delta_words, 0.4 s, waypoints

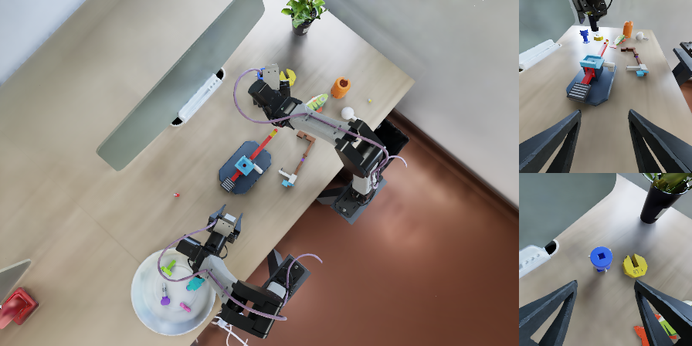R 31 1059 413, -9 70 71, 99 -2 15, 75. L -96 1081 -27, 40 42 81, 89 0 -45, 60. Camera 1176, 0 100 10, 100 0 0

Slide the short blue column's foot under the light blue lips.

R left 10 down 17 away 26 tipnear 1 ccw 4 tipleft 1 open 1 L right 0 tipaway 0 open 1
